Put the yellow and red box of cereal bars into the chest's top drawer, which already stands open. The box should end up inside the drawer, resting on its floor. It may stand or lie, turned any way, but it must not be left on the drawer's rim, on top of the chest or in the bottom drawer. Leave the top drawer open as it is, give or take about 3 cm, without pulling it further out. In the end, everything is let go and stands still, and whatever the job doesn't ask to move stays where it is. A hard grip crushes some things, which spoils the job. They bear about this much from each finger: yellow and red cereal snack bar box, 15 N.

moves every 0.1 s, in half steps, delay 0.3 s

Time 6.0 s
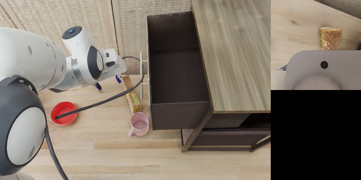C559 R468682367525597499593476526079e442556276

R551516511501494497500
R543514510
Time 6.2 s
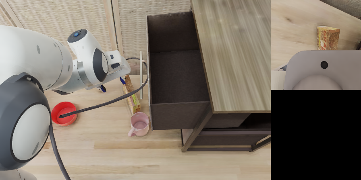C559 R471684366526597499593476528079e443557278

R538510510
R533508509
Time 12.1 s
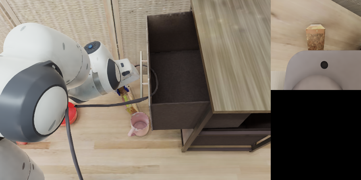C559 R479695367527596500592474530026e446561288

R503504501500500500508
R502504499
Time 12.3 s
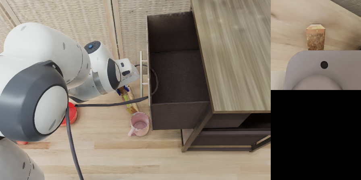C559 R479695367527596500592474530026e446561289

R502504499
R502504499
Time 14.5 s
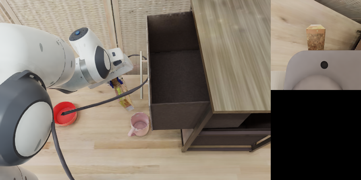C559 R472678369530596500591472530026e442556276

R464362464502500513500
R466356465502502513500
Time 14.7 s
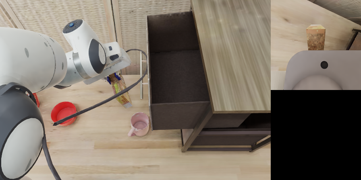C559 R471669367529596499592472528026e442554268

R468340464501502516500
R470324463502502518500
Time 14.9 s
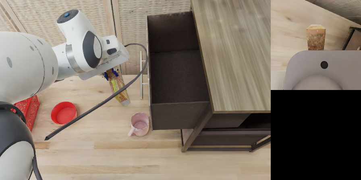C559 R471660366528596499593473527026e441553262

R470362467503500515500
R471362464503500515500
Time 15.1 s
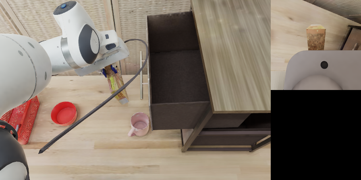C559 R470652364526597498594475525026e441553256

R473362463503500515500
R474348462502500518500
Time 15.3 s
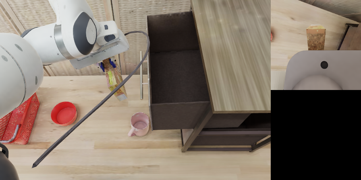C559 R471640363524597498595477523026e441553251

R480330463503500519500
R485322460503502519500
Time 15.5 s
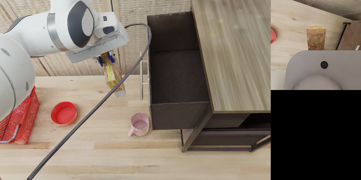C559 R471633362522597498595479521026e441553247

R492322457503502519500
R498326458503500519500
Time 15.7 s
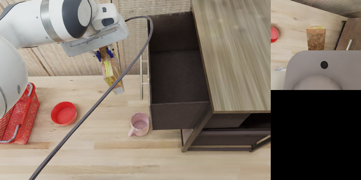C559 R471623360520598498596481519026e440553244

R507332457505500521500
R515338458505500521500
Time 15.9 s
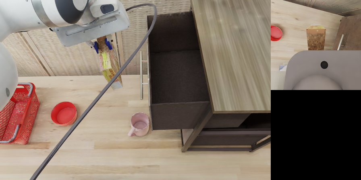C559 R472611359517598498597483516026e441553242

R535348455505500521500
R551358454503500519500
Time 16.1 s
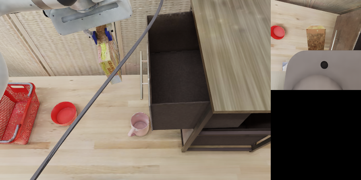C559 R474599357515599498598486514026e441553241

R562390460501500519500
R566418470501498519500
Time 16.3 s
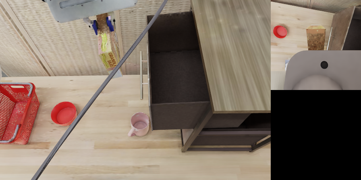C559 R478589354512599499599489512026e442553241

R566440477500498517500
R538460489500494514500
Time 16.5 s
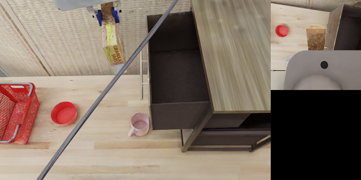C559 R484580350509600500599491509026e442553242

R538472489502494513500
R542478486502492513500
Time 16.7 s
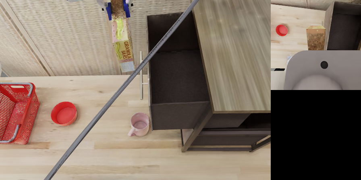C559 R491576348507600499600494507026e443553244

R557480481502492513500
R540480480503492512500
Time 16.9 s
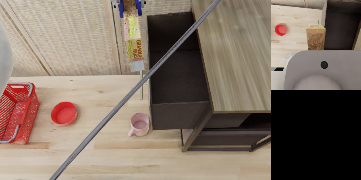C559 R496575348505600499600495506026e444553246

R545484484502492511500
R542488486504492509500
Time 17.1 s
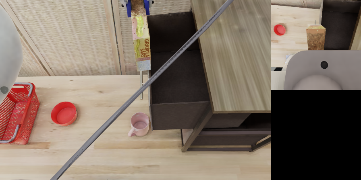C559 R502575347505600499600496506026e445553249

R542490491504492509500
R540492492504492509500
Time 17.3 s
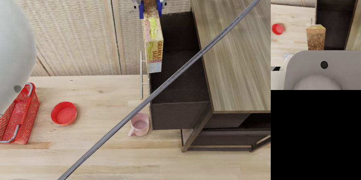C559 R508575346504600498600496506026e446553250

R519488497506490508500
R513486501506490508500
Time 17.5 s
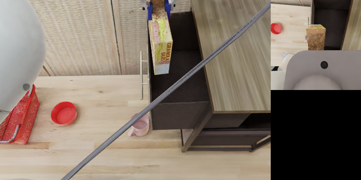C559 R512576344504600498600497505026e447553252

R507486503507490507500
R507486503507490507500
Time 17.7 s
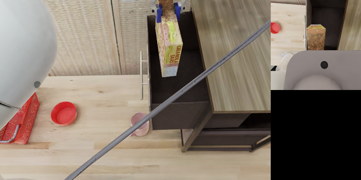C559 R517577344503600497600497505026e447553254

R506486501507490507500
R503486501507490507500
